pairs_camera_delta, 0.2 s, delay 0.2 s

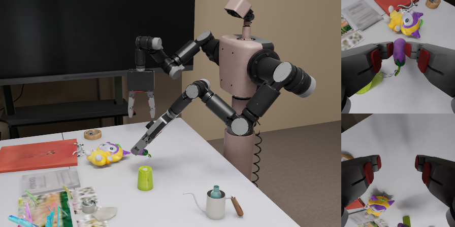R -162 10 2226, 0 92 38, 100 3 -6, 106. L -153 167 1817, -59 62 52, 43 -30 85, 32. Camera 895, 0 -94 -34

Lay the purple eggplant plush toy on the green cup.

R: grip=-1 | L: position x=+8 y=+20 z=-137 rotation rx=+0.3 ry=-18.0 rz=-5.0 grip=-1
